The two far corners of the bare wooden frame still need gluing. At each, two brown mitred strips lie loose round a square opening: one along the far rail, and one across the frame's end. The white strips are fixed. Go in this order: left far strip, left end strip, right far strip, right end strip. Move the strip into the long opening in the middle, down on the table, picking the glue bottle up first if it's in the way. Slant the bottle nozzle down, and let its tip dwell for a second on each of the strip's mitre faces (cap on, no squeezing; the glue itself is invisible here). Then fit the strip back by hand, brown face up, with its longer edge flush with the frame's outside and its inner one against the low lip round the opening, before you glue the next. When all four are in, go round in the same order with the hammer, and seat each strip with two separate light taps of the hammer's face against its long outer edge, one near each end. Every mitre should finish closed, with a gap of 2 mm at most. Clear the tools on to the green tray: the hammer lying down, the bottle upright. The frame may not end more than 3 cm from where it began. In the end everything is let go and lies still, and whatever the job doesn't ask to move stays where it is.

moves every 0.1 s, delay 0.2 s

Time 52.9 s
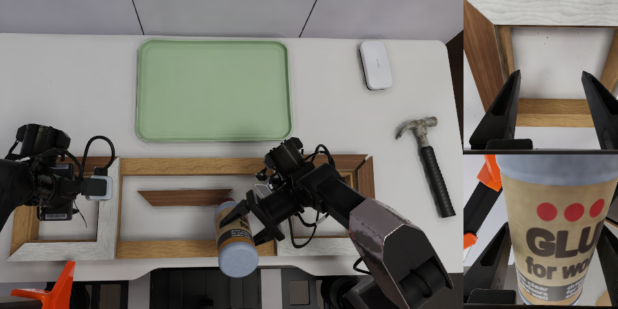C577 R506693250422539450563550440069 L428703272507600500504500400056

R499499502
R499498501
R499499501
hold
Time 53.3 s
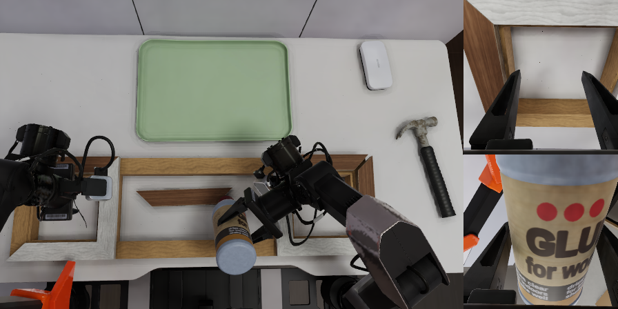C577 R505694251422539450563550440069 L428703272507600500504500400056

hold
hold
R499499501
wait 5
R500489496501499499490
R501478492
R486481493502499499490
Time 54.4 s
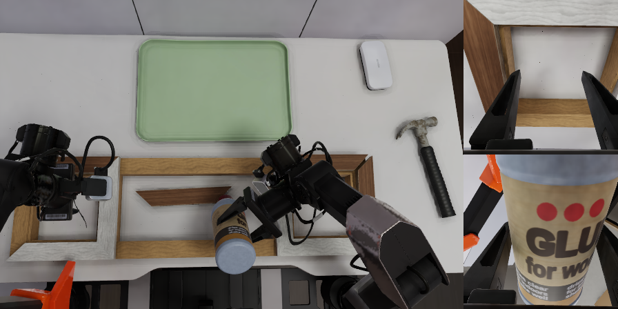C577 R505693251423539450563550441069 L428703272507600500504500400056

R471490495503499498490
R466497496505497499490
R465499497504498499490
R463501500504499499490
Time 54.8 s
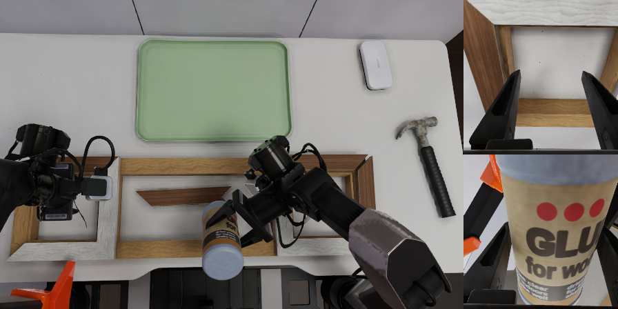C577 R498688249424543450565548442069 L428703272507600500504500400056

R464501499504499500490
R463502499
R462502500503500501490
R462502500503501501490
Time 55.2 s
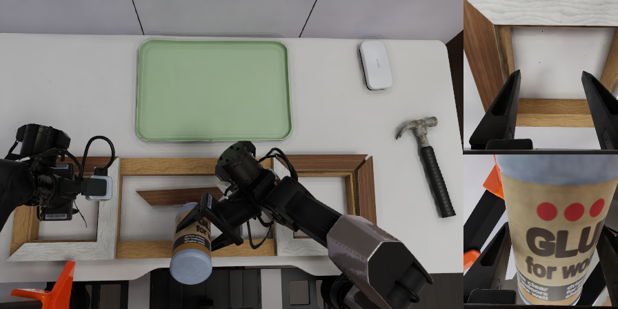C577 R484688248426546452567548443069 L428703272507600500504500400056

R463501500502501502490
R462501500502501503490
R462501501502502504490
R464502501501502504490
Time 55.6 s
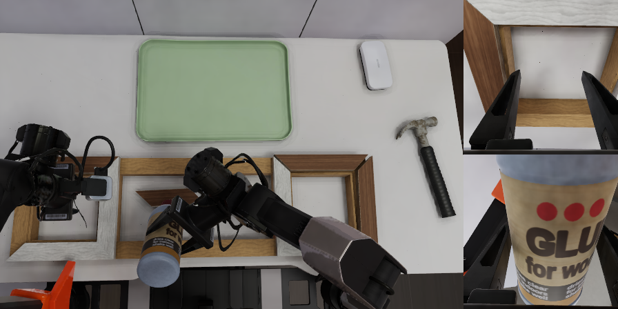C577 R470689247425546453566549443069 L428703272507600500504500400056

R469503501501501504490
R473503502501501504490
R481502503502502503490
R491504504502501502490
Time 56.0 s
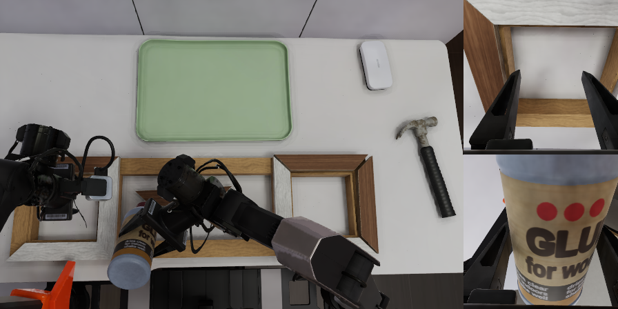C577 R458690246422543454563551441069 L428703272507600500504500400056

R499505505
R502505506502501503490
R502504505
R504500506
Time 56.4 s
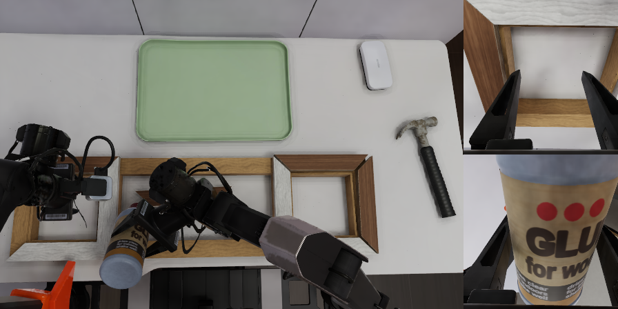C577 R455693246422543454562551441069 L428703272507600500504500400056

R506496507
R507495508
R507495508
R504495506
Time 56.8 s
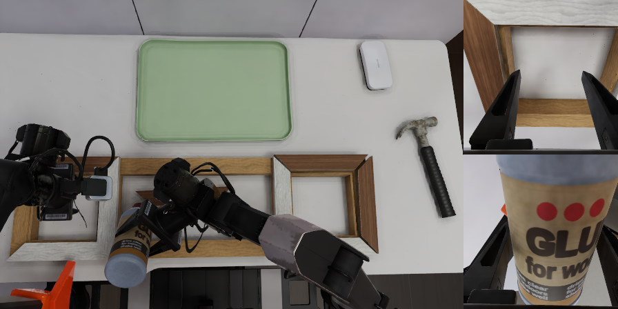C577 R456695247422542454562552441069 L428703272507600500504500400056

R502495504
R501495503
R501495503
R501495504
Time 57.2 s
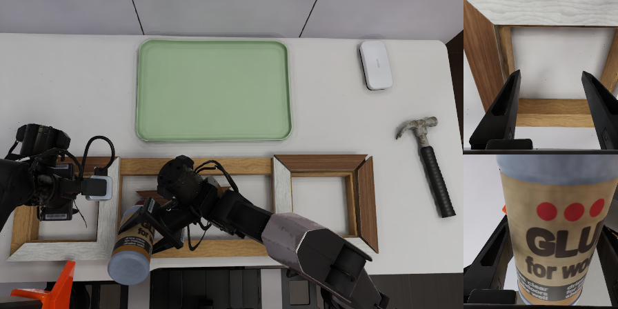C577 R457696248421542455562552441069 L428703272507600500504500400056

R501496504
R500496503
R500497501
hold
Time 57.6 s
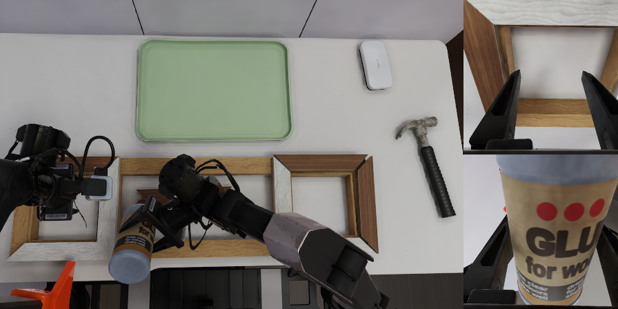C577 R458695248421542455561552441069 L428703272507600500504500400056

hold
hold
R500501501
hold
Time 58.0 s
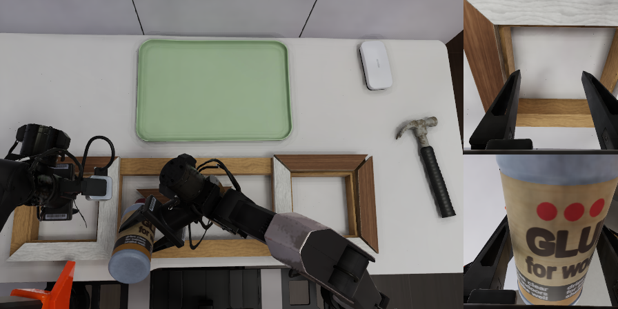C577 R458694248421541456561553441069 L428703272507600500504500400056

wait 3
R496487496
R492473491
R493475493
R510480496501499501490
R528488503501501497490
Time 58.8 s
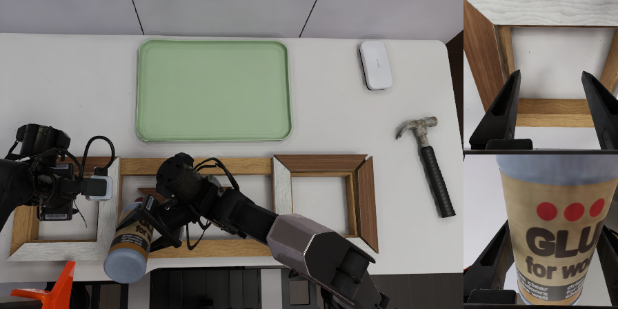C577 R456690248420542457560553440069 L428703272507600500504500400056

R536488506500502496490
R537486509
R537487508500502500490
R538491508499503498490
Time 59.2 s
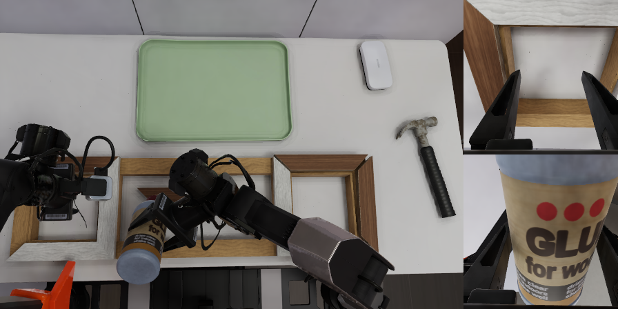C577 R465686250422546458562552441069 L428703272507600500504500400056

R528493505
R527492504 L509501501
R532493505498502500490 L518501501
R537495507497503499490 L523502500500502501500
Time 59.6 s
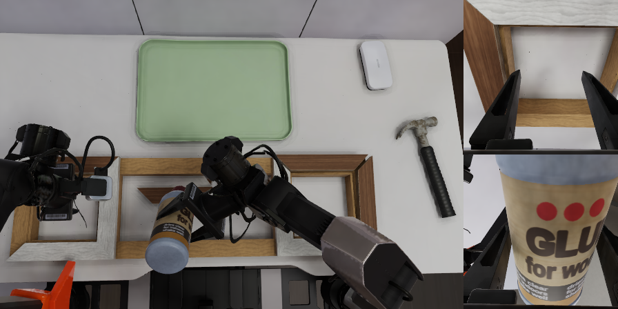C577 R477684254421547461561551439069 L428703272507600500504500400056

R528495506498503500490 L517502501
R527494505497503500490 L521502502
R532495505497502501490 L529503502
R537495507496504501490 L534504502
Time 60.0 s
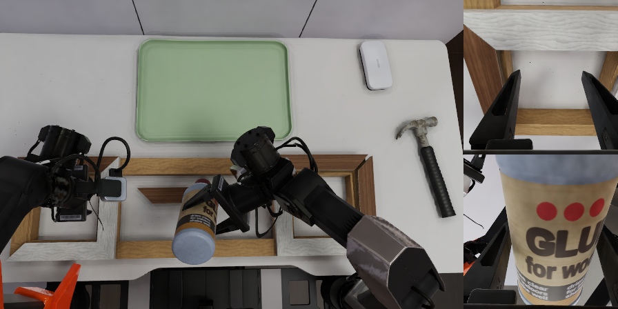C577 R488682258420547463559551437069 L434703271507600500504500400056

R527497506496504500490 L524504502
R526496504496503501490 L525503502
R531496504496503502490 L531503502
R536495508495505502490 L537504501
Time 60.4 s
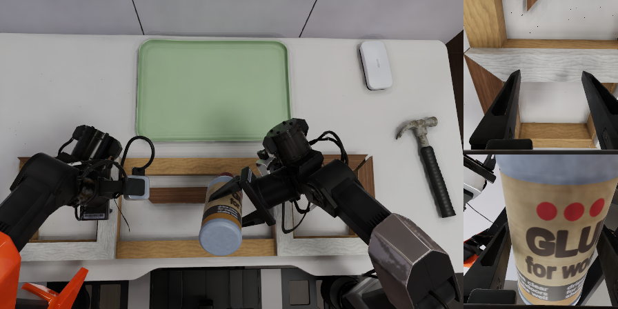C577 R501680261418545466555551434069 L446703272507600500504500400056

R524496506495504502490 L524504500
R517497504495504502490 L525505501
R518497502496503502490 L532504501
R521498503495503502490 L538505501
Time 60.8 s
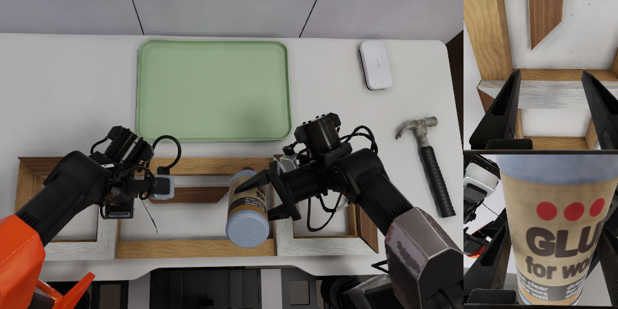C577 R512679264415542469551552431069 L457704273507600501504500400056

R512498502495502501490 L533508501
R503500500495501500490 L528509501
R499501498496500500490 L523509500
R499501497496500501490 L519508500
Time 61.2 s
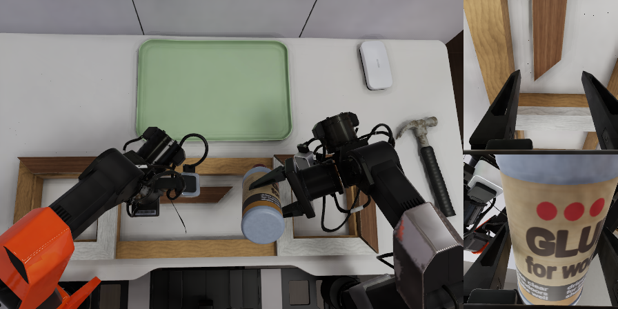C577 R518678266413541472548552429069 L469705274508600501504500400056

R499501497496500501490 L515506500
R499501496496500500490 L510508500
R500501497497500500490 L505510499
R499501498 L504510500
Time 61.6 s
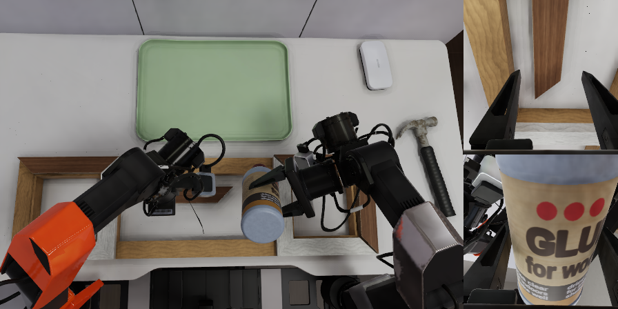C577 R518678266413540472547552429069 L475706274507600500504500400056

L503510499
L503510499
L503509499
L503506499
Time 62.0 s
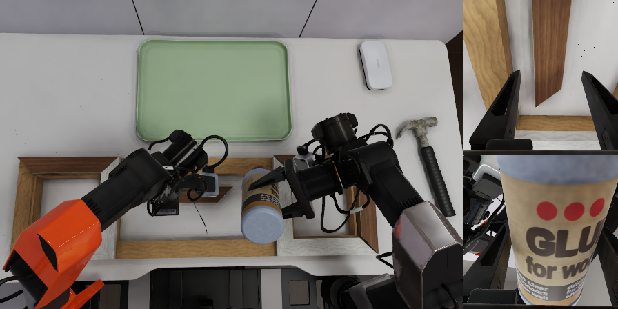C577 R518678266413539471547550428069 L477710274507600500504500400056

L502504499
L501503499
L501502500
L501502500
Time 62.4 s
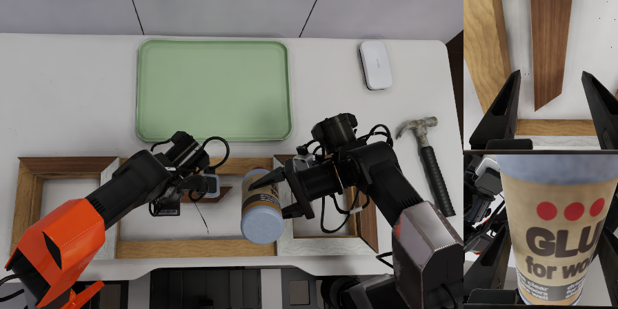C577 R518678266413539471547550427069 L477711274507600500504500400056

L501502500
L501501500
L501501500
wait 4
L501511500
L502521501
L500524499
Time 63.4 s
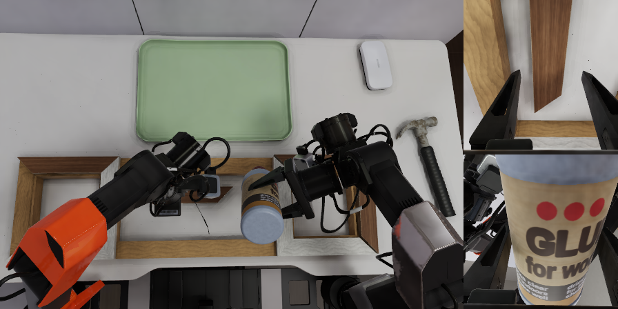C577 R518678266413539471547550427069 L478712274507600500503500400056

L499521499
L499512499499499501460
L499505499499499501460
L500501499500500500473
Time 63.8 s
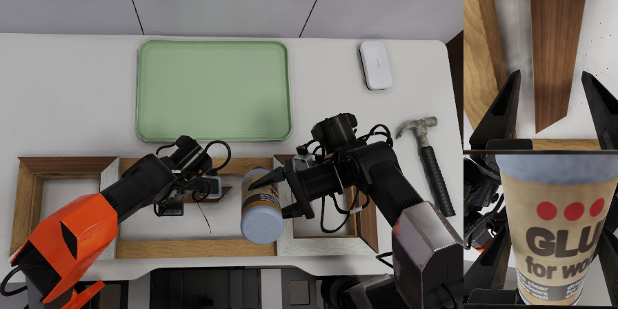C577 R518678266413539471547550427069 L478720274507600500504500400049

L500500499500500500479
L500500499500500500479
L500500500500500500479
hold
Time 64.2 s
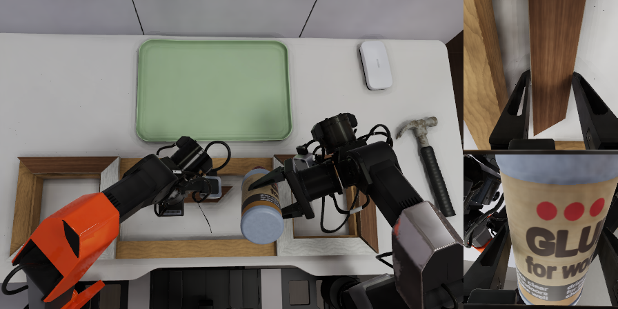C577 R518678266413539471547550427069 L478720274506600500504500400037

hold
R499502500504497498490 L500485500
R497504500509494497490 L500471500
R496506501511491496490 L497462501501498499490
R496507501512490495490 L493459501501496498490
R496506502509493496490 L493467501501496499490
R496507501510492496490 L481481501501490499490
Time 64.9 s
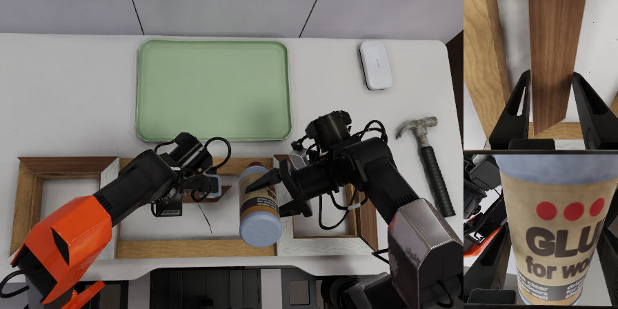C577 R517680265417546468555557439069 L477711273505600498506498400037

R496508501513490495490 L469493499501483499490
R496505501508493497490 L473496498501488499490
R496504501508492497490 L474494498501488499490
R496507501512490495490 L468495498501484499490
